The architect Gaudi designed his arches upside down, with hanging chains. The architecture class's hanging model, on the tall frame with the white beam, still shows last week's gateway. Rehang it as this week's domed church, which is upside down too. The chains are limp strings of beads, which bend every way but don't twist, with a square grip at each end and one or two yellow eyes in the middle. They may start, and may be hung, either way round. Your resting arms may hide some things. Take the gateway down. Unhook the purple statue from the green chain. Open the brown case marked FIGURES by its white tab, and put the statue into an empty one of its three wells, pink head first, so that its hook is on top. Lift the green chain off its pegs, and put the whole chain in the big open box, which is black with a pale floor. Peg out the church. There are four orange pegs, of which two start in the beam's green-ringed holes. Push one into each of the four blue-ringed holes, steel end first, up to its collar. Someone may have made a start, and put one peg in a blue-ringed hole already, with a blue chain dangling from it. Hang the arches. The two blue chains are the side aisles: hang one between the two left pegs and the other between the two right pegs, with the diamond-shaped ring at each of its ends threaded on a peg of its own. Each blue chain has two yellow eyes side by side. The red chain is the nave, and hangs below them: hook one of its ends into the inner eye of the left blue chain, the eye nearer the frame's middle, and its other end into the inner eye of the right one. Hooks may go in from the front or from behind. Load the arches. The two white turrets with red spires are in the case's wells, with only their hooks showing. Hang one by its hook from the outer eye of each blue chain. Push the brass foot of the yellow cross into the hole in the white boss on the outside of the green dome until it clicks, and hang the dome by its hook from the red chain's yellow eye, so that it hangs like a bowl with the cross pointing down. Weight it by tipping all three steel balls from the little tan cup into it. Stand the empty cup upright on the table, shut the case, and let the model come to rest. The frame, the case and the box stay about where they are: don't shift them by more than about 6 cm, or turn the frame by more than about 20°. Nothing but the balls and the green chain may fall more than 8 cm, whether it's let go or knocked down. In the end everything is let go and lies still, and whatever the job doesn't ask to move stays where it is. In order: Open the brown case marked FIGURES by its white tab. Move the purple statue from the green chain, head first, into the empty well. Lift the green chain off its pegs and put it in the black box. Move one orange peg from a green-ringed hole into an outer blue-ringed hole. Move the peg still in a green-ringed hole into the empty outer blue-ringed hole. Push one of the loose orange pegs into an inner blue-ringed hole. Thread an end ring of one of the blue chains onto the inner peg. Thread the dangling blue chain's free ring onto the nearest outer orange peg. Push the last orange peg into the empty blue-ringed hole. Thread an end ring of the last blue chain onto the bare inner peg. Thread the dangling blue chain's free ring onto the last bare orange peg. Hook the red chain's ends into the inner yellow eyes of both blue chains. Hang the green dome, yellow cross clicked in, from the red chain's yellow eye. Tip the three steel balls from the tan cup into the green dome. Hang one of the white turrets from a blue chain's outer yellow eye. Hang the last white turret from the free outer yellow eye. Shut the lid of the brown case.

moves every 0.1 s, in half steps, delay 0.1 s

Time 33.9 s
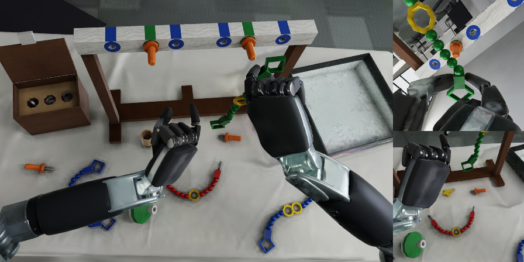C566 R534601322499507600424435503013e599633254 L502629319510482598575437481047e424643263

hold
hold
hold
hold
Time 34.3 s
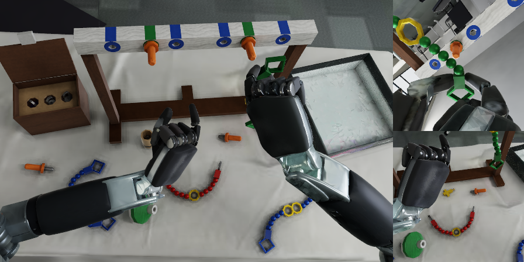C566 R534601322499507600424435504013e599633254 L502629319510482598575437481047e424643263

hold
hold
hold
R510502506498502496492 L492502493
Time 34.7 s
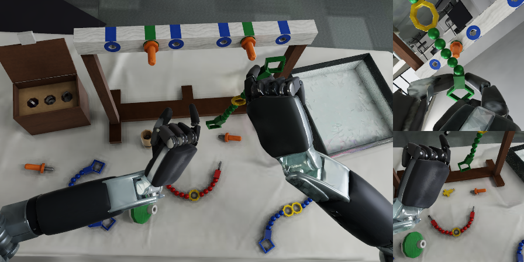C566 R534601322499507600424435504013e600632253 L502629319510482598575437481047e424643263

R524504511497506494492 L484504484
R551504520494512490492 L467500469498500503500
R572508528490518485492 L451498460498500508500
R596510537490524478492 L445484471486504531495
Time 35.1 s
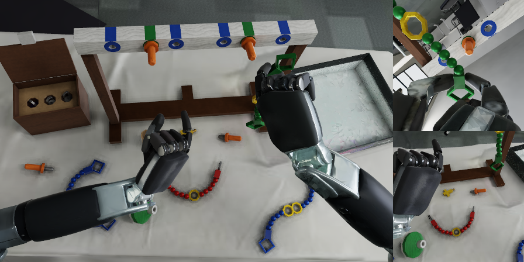C566 R541602325505511599420441511013e602630251 L496629314511483598577439481047e418641260

R609512543487528474492 L446470482476506553495e424436479
R614512543485528475492 L447452488480506555492e433426480
R614512543486528476492 L448454491479506552493
R615512546487528474492 L454454492484506548493
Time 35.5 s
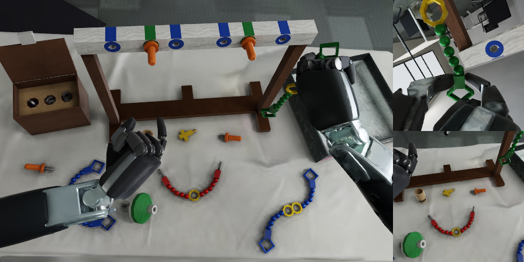C566 R563606333527519595415458532013e608623247 L485625311517506598594468486044e404629256

R613512545487526474492 L460458493488504541495
R611512544489526475492 L469468494489504531495
R613512545489526475492 L477474496490502525500
R611514544486526476492 L486482496494502518500
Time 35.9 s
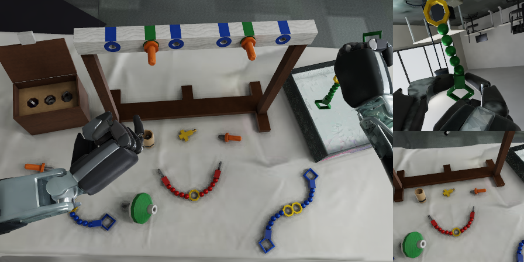C566 R590610344551520584418481554013e609618246 L477618309515524596599496485035e397616252

R611514544486526476492 L492484498498502511500
R589528538489522480492 L497492498
R569544528491520483492 L501494498
R538568518496510491492 L501496498
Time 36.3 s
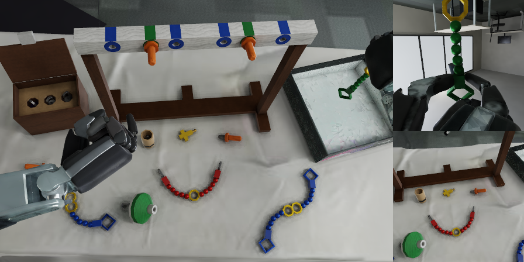C566 R609614351566518573426497567013e607617249 L476617309515526595599500484035e396613252

R517584510
R507598504
R502600501
R498592499490500506492
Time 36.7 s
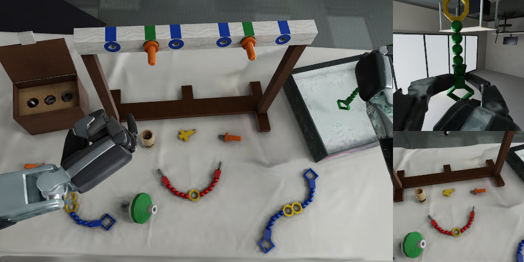C566 R613631353568516571428499569013e605622251 L476617309515526595599500484035e396613252

R498582499483500513492
R500578500483500518492
R500576500483500518492
R499576502481500517492
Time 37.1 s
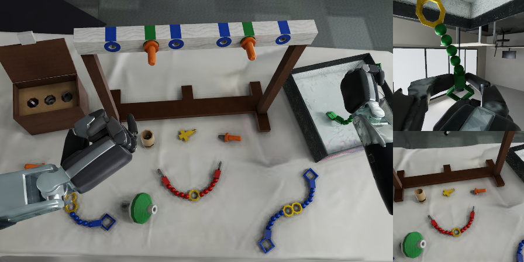C566 R613649353566530569428500569013e603628252 L476616309515526595599500484035e396613252

R499574502483500518492
R497562501487500515492
R497552501489500512492
R496536502491500508492
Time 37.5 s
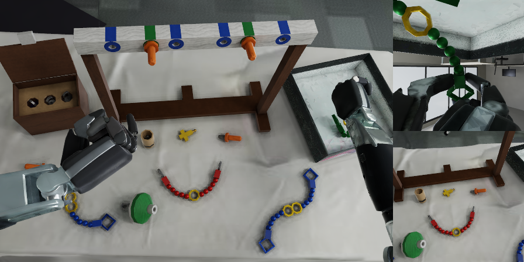C566 R613663352562545564428500569013e600631254 L476616309515526595599500484034e396613252

R499522502494500506492
R498508503498500503517
R499502502499500502517
R496498502502498501509
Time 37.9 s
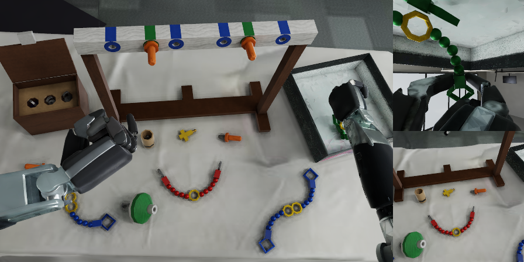C566 R613667353561550562428501570015e598632255 L476616309515526595599500484034e396613252

hold
hold
hold
R500500500500500500529
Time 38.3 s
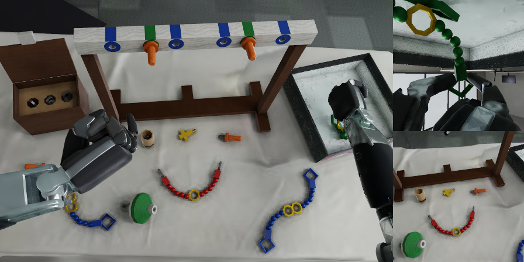C566 R612667353560550563428500569017e598632255 L476616309515526595599500484034e396613252

R500500500500500500529
R500500500500500500515
R500500500500500500505
hold
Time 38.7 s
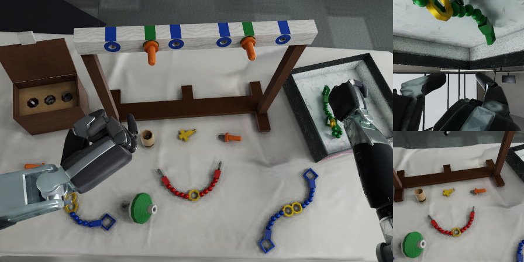C566 R612667353560550563428500569043e598632255 L476616309515526595599500484034e396613252

hold
hold
R500500500500500500529
R500500500500500500529
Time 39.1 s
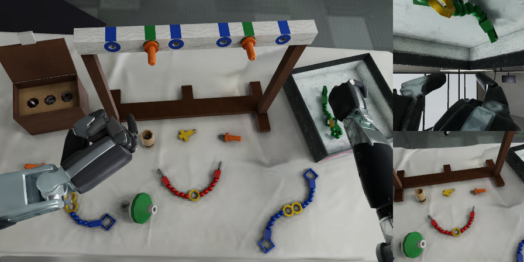C566 R612667353560550563428500569050e598632255 L476616309515526595599500484034e396613252

R500500500500500500514
hold
hold
hold
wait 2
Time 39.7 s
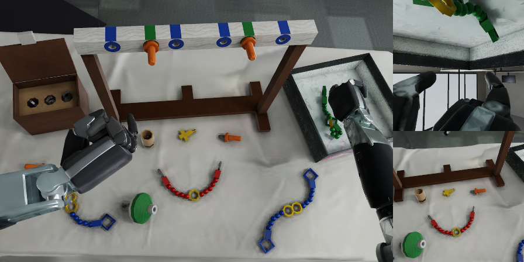C566 R612667353560550563428500569068e598632255 L476616309515526595599500484034e396613252

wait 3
R497490498 L507494504505498503500
R494480494 L514490508509496508500
R489452487 L530480515516494516500
R484430479 L545470522525490524500
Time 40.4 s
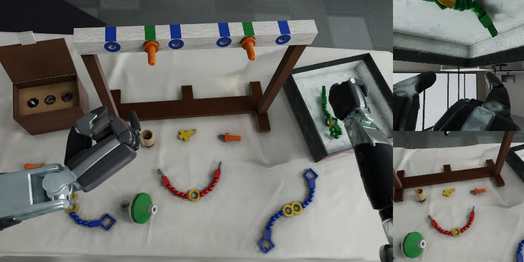C566 R611662351560550562428500569069e601630253 L478614311510519598599509488034e401612257

R467416469503490499500 L560458528536488530500
R452414459505480499500 L569452533540486535500
R438426448508464498492 L551466543527490525500
R424440440511450497492 L533482551515496513500
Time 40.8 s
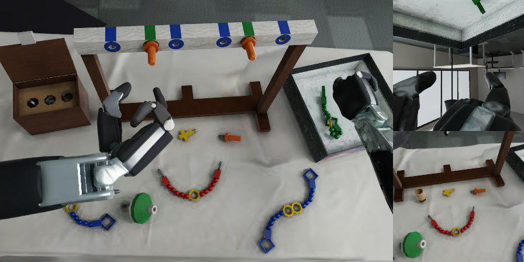C566 R602647345552548571420498560069e608625246 L488605317499497600596529502034e411611267

R421448436511448497489 L511498553507498508500
R421446436511448497492 L501506549e514510508
R419446437512448495490 L498508540e510514506
R420446438514448496492 L497510533
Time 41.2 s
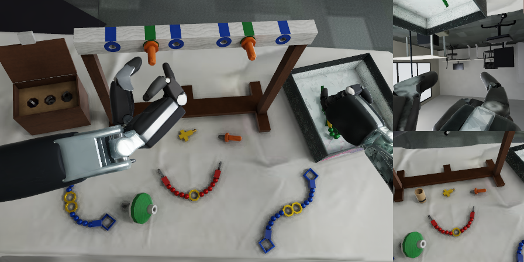C566 R582633330517538591402496520054e615615233 L491605328498492600594534505034e417610270

R422448439513450498490 L499508525
R424448440511452497493 L499506518
R433454448509456496492 L501504510500500500489
R444460456508462498495 L502504504500500500489
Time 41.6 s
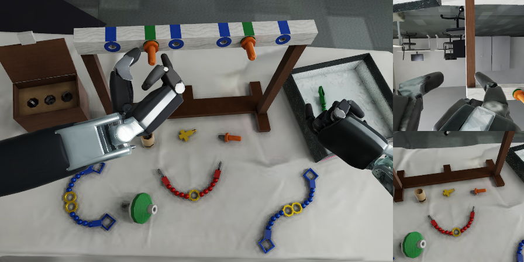C566 R568623319486531594401497487042e617607227 L490605332498492600594534505031e417610271

R456470468507472500495 L504504500500500500487
R466476475505480499500 L503504499500500500491
R476482482504486498500 L502504501500500500487
R484486488503488499500 L502504501500500500491
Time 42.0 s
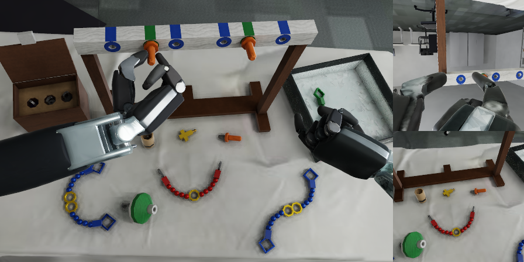C566 R559618312468527591405499467035e618604226 L490605332497492600594534505012e418611271

R492492493503494499500 L502504501500500500494
R498496499 L502504501500500500494
L502504501500500500494
hold
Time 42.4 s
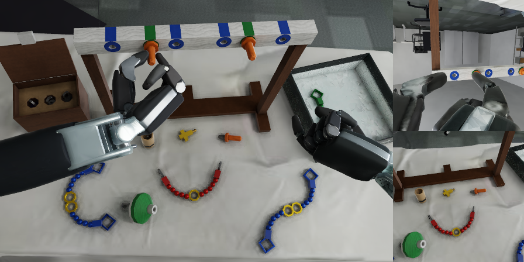C566 R557616311465526590407500464035e617603225 L490605332497492600594533505012e418611271

hold
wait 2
L502500489
L502498480
L504496470
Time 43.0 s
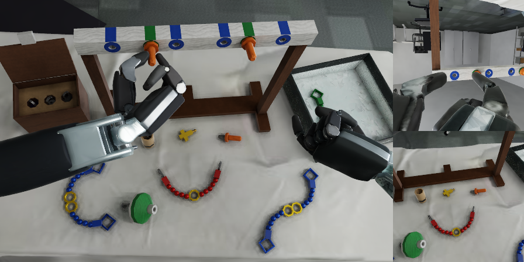C566 R557616311465526590407500464035e617603225 L490605331497491600594533506012e417611271

L504494465
L489492468
L475490472
L449492480
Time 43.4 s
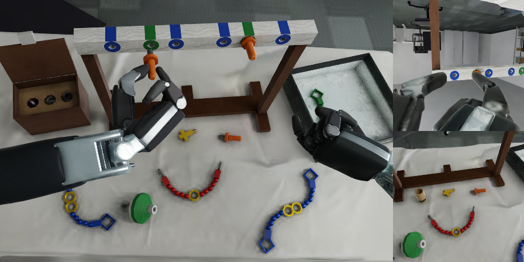C566 R557616311465526590407500464035e617603225 L490605324498492600594534505012e415611269

L429494487
L431496495
L446496497
L470496504
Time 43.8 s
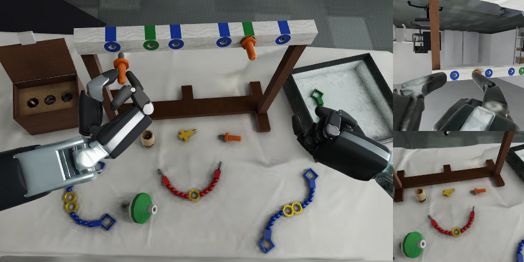C566 R557616311465526590407500464035e617603225 L478605322498492600594534505012e405609262

L489496512
L495496509
L498496503
L500496500
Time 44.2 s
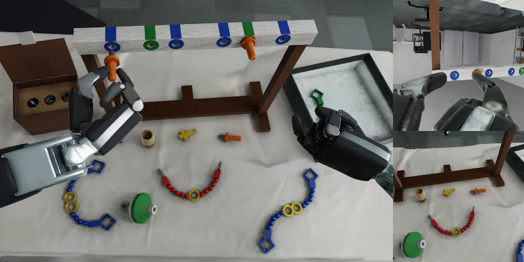C566 R557616311465526590407500464035e617603225 L475605323497492600594534505012e403608260

L500496500
L500496500
L500496500
L500496500
L500496500
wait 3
L496496502500502500494
L495496504
L493496508
L496498507
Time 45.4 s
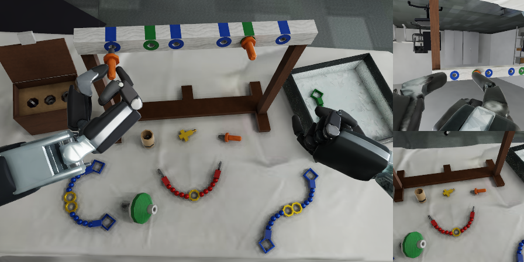C566 R557616311465526590407500464035e617603225 L475604324499492600594534504012e403608260

L498500508
L498500508
L500502507
L499502509
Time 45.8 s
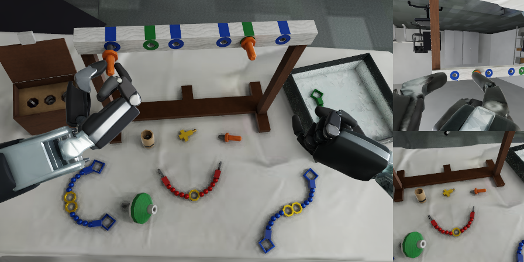C566 R557616311465526590407500464035e617603225 L474604326498492600594534504012e403608260

L499504509
L500500500
L500500500
hold
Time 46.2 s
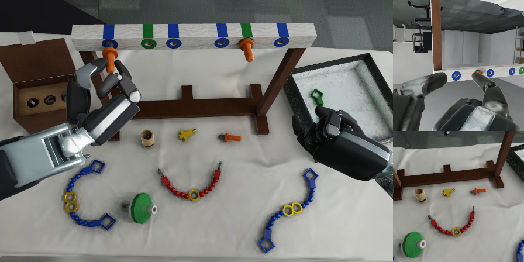C566 R557616311465526590407500464035e617603225 L474604327498492600594533504011e403608260

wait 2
L502500489
L502496480
L502496476
L501496478
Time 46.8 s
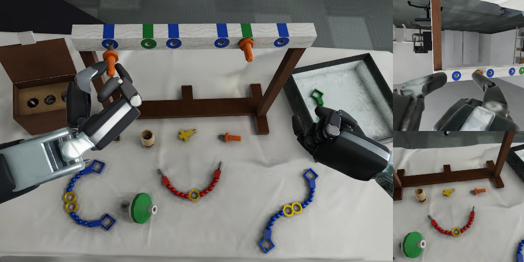C566 R557616311465526590407500464035e617603225 L475604324498492600594534504011e403608260

L499500490
L498500503
L499502506
L499502506
